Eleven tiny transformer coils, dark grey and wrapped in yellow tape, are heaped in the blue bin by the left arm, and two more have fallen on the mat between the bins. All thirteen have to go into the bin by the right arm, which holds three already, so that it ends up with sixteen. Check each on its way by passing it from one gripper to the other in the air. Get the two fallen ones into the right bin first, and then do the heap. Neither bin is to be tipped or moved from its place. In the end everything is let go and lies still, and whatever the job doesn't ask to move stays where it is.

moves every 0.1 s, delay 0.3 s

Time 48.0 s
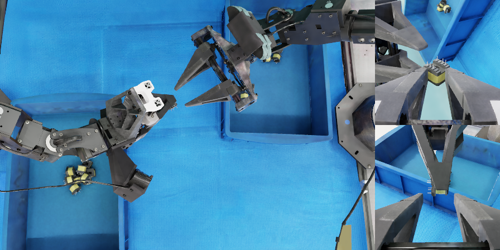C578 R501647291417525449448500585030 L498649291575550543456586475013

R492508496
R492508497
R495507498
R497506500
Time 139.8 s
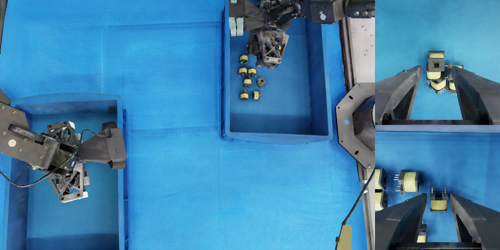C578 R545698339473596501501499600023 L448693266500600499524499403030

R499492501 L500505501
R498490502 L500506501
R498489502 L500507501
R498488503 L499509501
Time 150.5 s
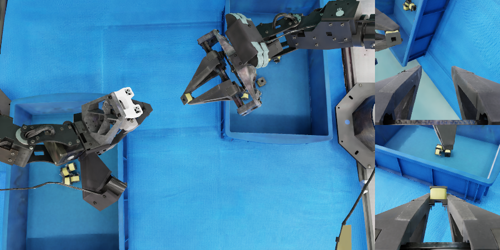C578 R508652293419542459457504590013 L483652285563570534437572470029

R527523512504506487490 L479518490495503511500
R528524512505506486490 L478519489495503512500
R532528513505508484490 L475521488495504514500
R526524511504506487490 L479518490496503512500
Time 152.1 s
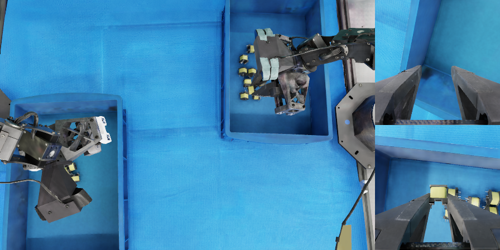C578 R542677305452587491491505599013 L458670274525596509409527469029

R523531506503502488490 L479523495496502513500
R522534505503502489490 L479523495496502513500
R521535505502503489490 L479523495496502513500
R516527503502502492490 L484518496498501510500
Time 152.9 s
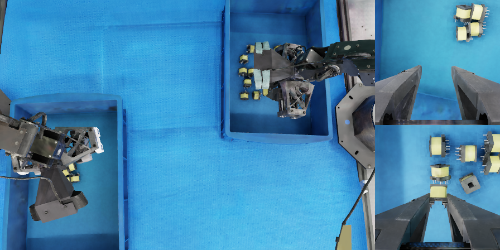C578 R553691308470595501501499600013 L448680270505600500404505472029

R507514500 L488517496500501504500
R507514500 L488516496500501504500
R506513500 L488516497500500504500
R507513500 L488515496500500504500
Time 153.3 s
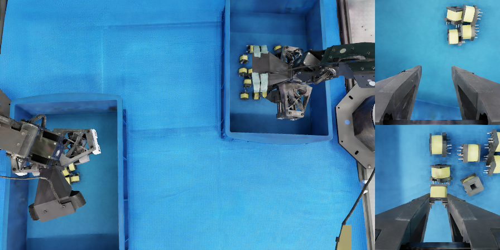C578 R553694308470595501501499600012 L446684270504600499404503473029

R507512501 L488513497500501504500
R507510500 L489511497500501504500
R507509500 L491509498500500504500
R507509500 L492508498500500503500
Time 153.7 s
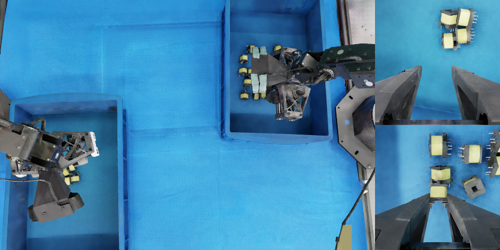C578 R553696308470595501501499600012 L444686269503600499404503473029

R507509500500499497490 L492508499500500503500
R507509500 L492508498500500503500
R506506500 L494506499
R503503501 L497504499
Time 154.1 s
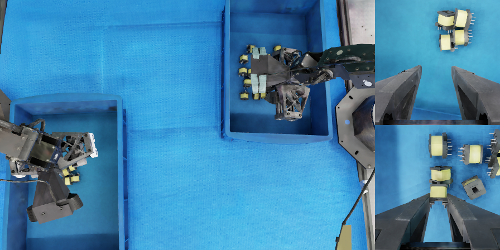C578 R553696308471596501501499600012 L444687269503600499404502473029

R502502501 L498502500
hold
hold
hold
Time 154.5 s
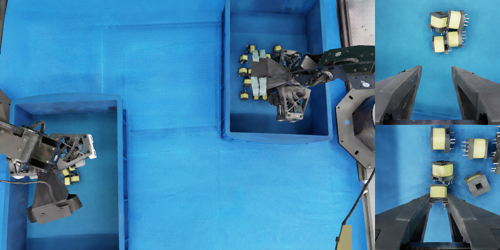C578 R554698308472596501500499600012 L442688269501600499404500473029

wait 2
R501500500500500500514 L499503500500497500500
R500500500500501500511 L498505500500493501500
R500500500500501500508 L497507500500491500500
L497506500500493500500
L499506500500497500500
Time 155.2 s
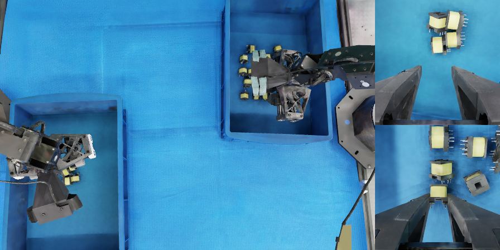C578 R555698308473596501500499600022 L442689268500600499405500469029

L500507500
L500508500
L500505501
R500497500 L500506501
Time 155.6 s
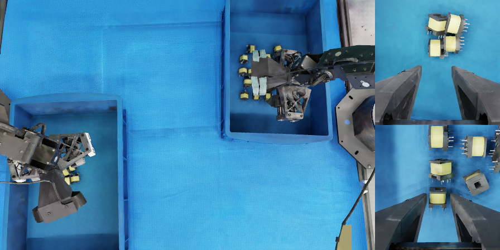C578 R555698308473596501501499600022 L441692268500600499407500464029

R499495500 L500507501
R499493500 L500508500
R498493500 L500506501
R497492501 L500506501
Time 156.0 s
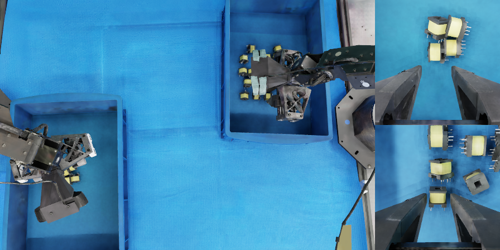C578 R555698308474596501501499600022 L441694268500600499407500464029

R496491501 L500507501
R496490501 L500508501
R495491501 L500505500
R494491502 L501503498
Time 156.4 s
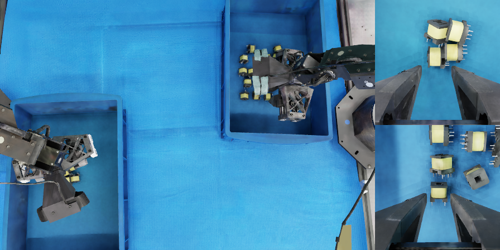C578 R556696308474597501501500600022 L441697268500600499407500464029

R493491502 L502501495
R494490502 L503500493
R494490502 L505499492
R494492502 L506498494
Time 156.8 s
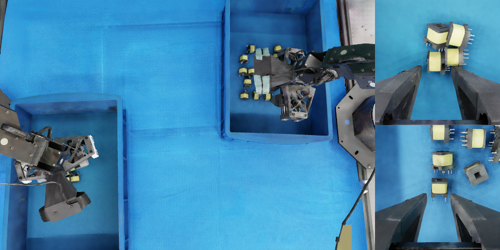C578 R556695308474597501501500600022 L441698268499600499407499464029

R500500500500500500500 L500500500500500500500
R500500500
hold
hold
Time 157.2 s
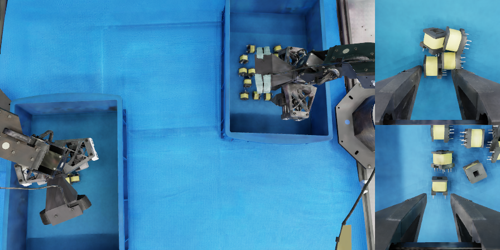C578 R556694308474597501501500600022 L441698267498600500407498463029

L500500500500500500471
L500500499500500500471
L501500500500500500485
L500500500500500500486
L501499500500500500486
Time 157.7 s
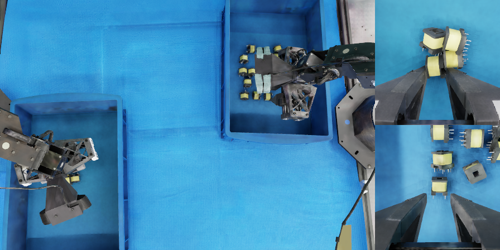C578 R556694308474597501501500600022 L441698267498600500407498463015

L501499500500500500486
R492484498498497506508 L505485501501500497490
R485468497497494512508 L507471503502499495490
R474461496496493518505 L518459506505498488490
R468463496495493521500 L528456507508498482490
R465468495495493521500 L533460509509499479490
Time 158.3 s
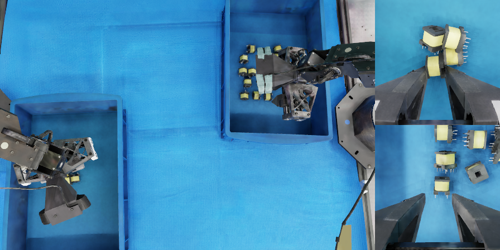C578 R554688307467594496495502600030 L442694268501600502407502462015

R464471495495494520500 L536464510508500479490
R471477496495496515500 L529472508506500484490
R470478497495496515500 L531474509506499484490
R468479495495495516500 L535473510507499483490
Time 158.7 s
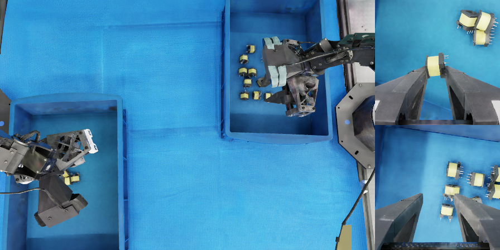C578 R545680304450586488484505599030 L450683271519597512411522461015

R472481497496496514500 L531476508506499485490
R471481496495496515500 L533476509506499484490
R468479495495495517500 L537474510507499482490
R472481497495496514500 L533477509506499484490
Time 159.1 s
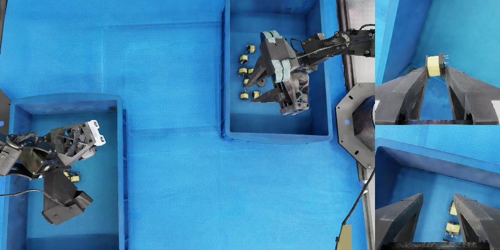C578 R536674302438576480475506597030 L459676275534592520416539462015

R470479497495496515500 L533479510506499484490
R468478496495494516500 L537477512507499483490
R472480496495495514500 L532480511506499486490
R471479496494495515500 L533479513507498485490
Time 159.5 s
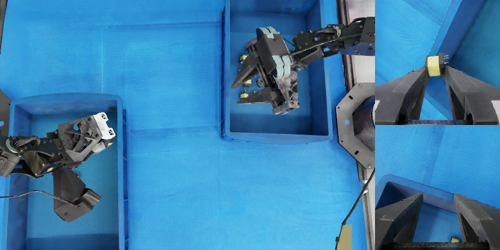C578 R528669300428563471467506594030 L468670279549583528426556464015

R469476495495494517500 L537477514508498483490
R473479496495495515500 L533479512507498485490
R473477496495494515500 L533477513507499484490
R472474495495493516500 L534476514507498484490
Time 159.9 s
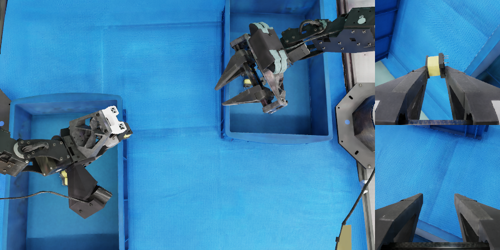C578 R518663297421547461458504591030 L480664283563569536439573468015

R475475496496494515500 L531476514507498485490
R474465495497495513500 L534466515505499489490
R470454493497496511500 L539456517504499493490
R478462493498497508500 L530464514502498495490
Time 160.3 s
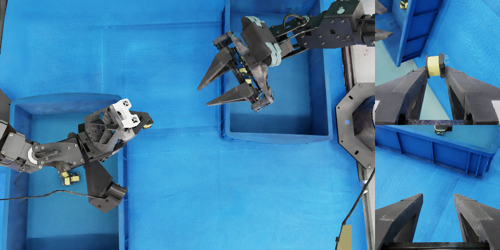C578 R510658296418534454452502587030 L488660286571557541451582472015

R488478494499498505500 L516479509500498496490
R495488496500498503500 L506489503
R497490497 L504491502
R497490497 L504491502
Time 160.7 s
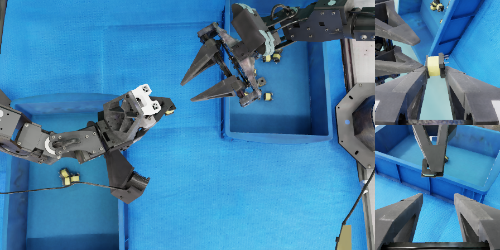C578 R504650295417527451449500586030 L497651290573552544455585475015

R497491497 L504491502
R498492497 L504492503
R499495498 L502494502
R499496499 L501496502
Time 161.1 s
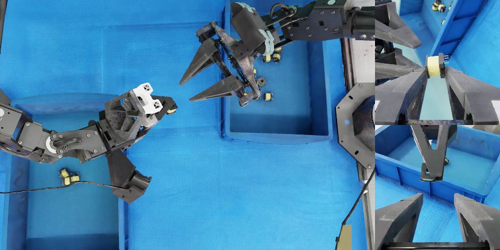C578 R503648295417527451449499586030 L498650290574551543455586475015

R499497500
hold
hold
hold
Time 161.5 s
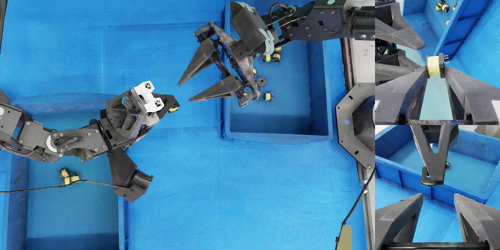C578 R503647294417526450448499585030 L498649291574551544456586475015

hold
R498501495
R496504491499500499500
R495505489
R497506493
R496506496
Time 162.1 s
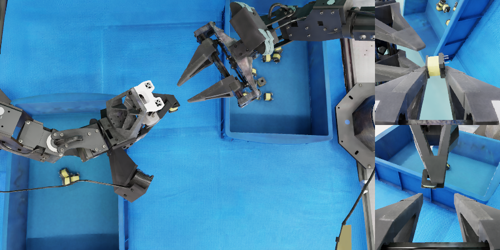C578 R502647293417525450448500585030 L498649291574551544456586475015

R495508497
R493508496
R493508496
R493508496
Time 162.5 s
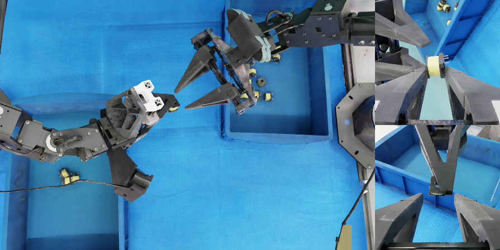C578 R501647290417525450448501585030 L498649291574551544456586475015

R495506498
R497506499
R498505500
R499505500
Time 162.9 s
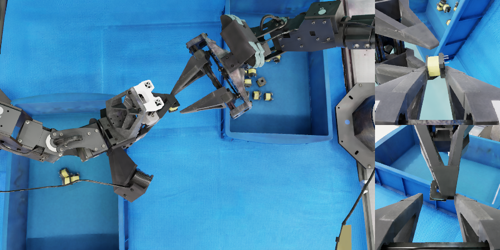C578 R499648289417525450448501586030 L498649291574551544456586475015

R499505500
R499505500
R500504500
R500502500
hold
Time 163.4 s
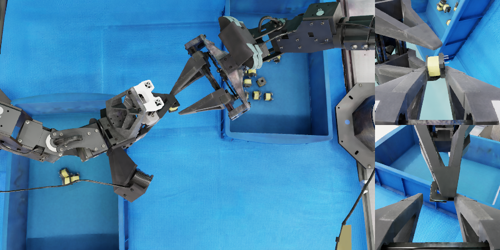C578 R499649288417525450448501585030 L498649291574551544456586475015

R500501500499499500469
R500501501499500500469
R500501500499500500483
R500500501500500500488
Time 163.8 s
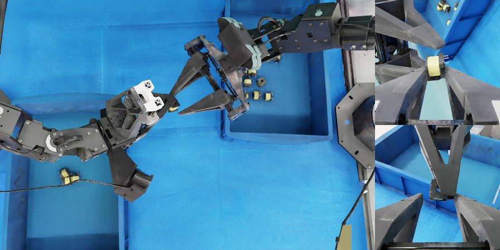C578 R499649288418525449448501585017 L498649291574551544456586475015

R500500500500500500488
R500500501500500500488
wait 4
L500500500500500500516
L500501500500500500516
L500501499500500500513
hold
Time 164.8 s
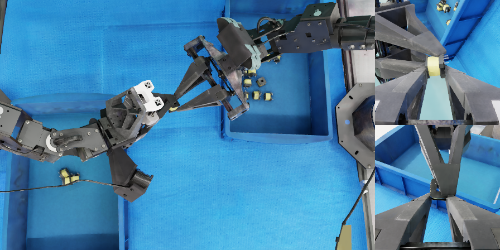C578 R499649288418525449448501585013 L498649291574551544456586475017

hold
hold
hold
L486503493497500505500
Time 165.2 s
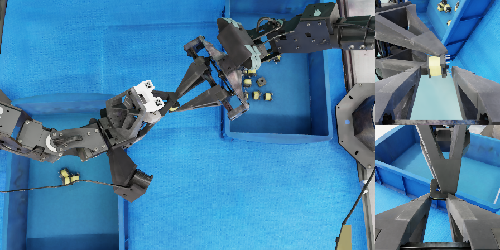C578 R499649288418525449447501585013 L498648291575550544456586475030

L473504486495501510500
R513504506502503494490 L467507482493502513500
R527509512503506488490 L467512481493503515500
R527507513503506489490 L476513487494502512500
R530513515504507488490 L476515488494502512500
R534518515504508485490 L474518487494503514500
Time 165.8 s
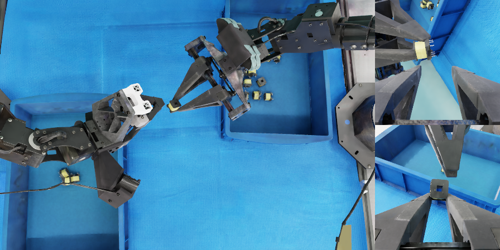C578 R502651290418531451450503586013 L490649287568562539445578470030

R529516512504506487490 L478515488495503511500
R530518513504507487490 L477516487495502512500
R534521513504508485490 L475518486494503514500
R529519512504506488490 L478516488495503512500
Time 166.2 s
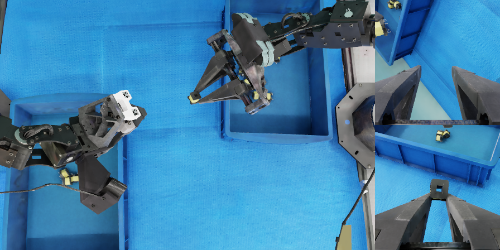C578 R511654294420545459457506590013 L482653283559573533435568465030

R530520513504506487490 L477517488494503512500
R534524513504508485490 L475519487494503514500
R529520511504507488490 L479516489495502512500
R529522512505506487490 L478517489495502512500
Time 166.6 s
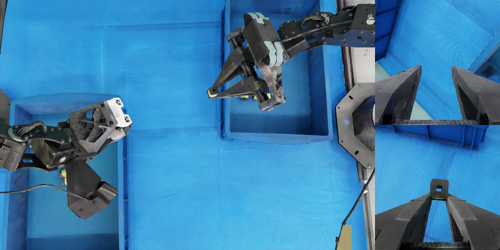C578 R520659298425558467465508593013 L475658280549583527426556462030

R533525513504507485490 L475520487494503514500
R528522512504507487490 L478518489495503512500
R530523512504507486490 L477518489494503512500
R533526513505507485490 L474521489494503514500
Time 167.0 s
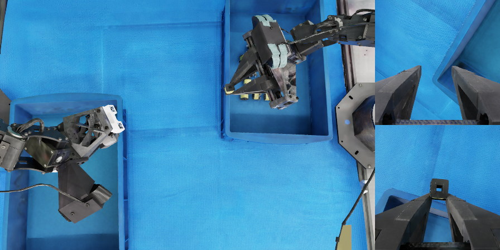C578 R530665302433570476474508596013 L468662276537591520419542460030

R528523511504506487490 L478518490495503512500
R529524512504507487490 L478519490495502513500
R532526512504508485490 L475522490494503515500
R528523511504506487490 L478521493495502513500
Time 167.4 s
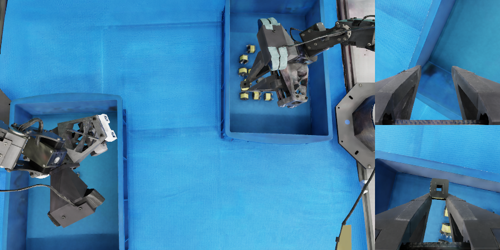C578 R538672306443581484482507598013 L461667273525596513413528459030

R528525511504506487490 L478522492495502513500
R532529512505507485490 L475525491494502515500
R527525510504506487490 L478523492495502514500
R525529508503504488490 L478522493495502514500
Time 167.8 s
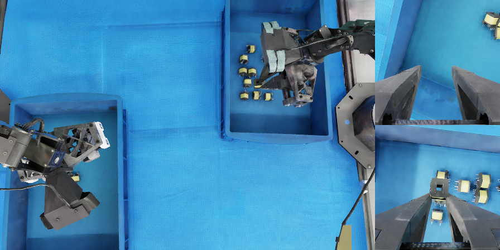C578 R547678310455589492491505599013 L455671269514599506410515460030

R524532507503504489490 L479522493495502514500
R524533507502504490490 L479521493495502513500
R518524504501503493490 L484516496496501510500
R512518502501502496490 L485517496498501507500
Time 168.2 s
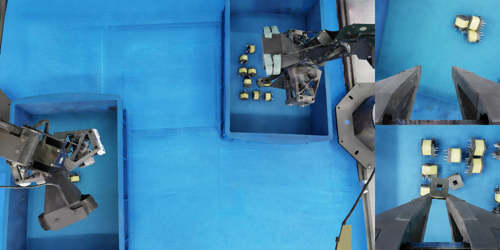C578 R554687313467594498498501600013 L449677266500600499408499461030

R508515500 L485519497499501505500
R507514499 L485519496499501504500
R507513499 L486517495499502504500
R506512499 L486516495499502504500
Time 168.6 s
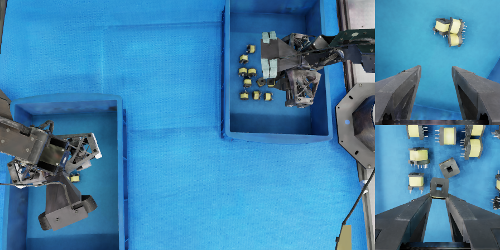C578 R557692315471596501500499600013 L445681265493600496408492461030

R506511499 L487515496500502504500
R506510498 L489513496500501503500
R506510498 L489514496500501504500
R507510498 L489513496499501504500
